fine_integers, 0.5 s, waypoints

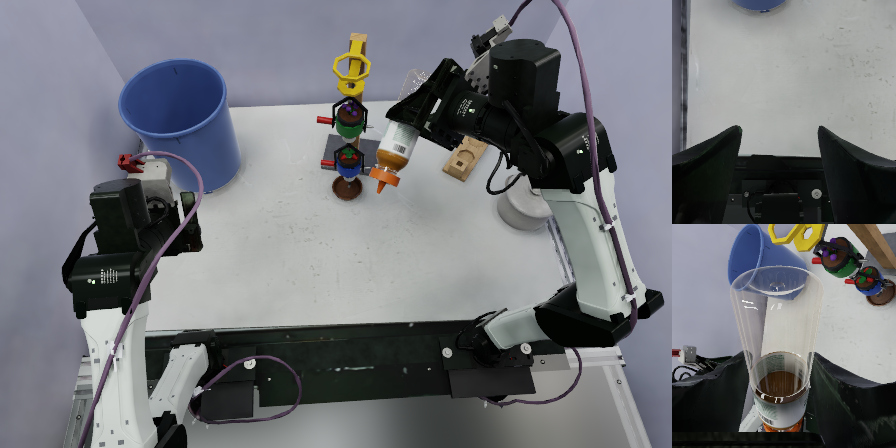R 282 -95 470, 74 54 -40, 11 -69 -72, 51. L 197 308 298, 76 2 -65, 2 -100 -1, 67. Camera -158 35 957, 47 -2 -88, -5 -100 0
28187,-9539,47046,-21204,2903,-10092,5089,19679,30846,29819,-28359,-162,-13086,6739

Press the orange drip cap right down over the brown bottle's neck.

32639,-9620,53326,-20064,1197,-14185,1034,19663,30825,29835,-28373,-240,-13109,6812
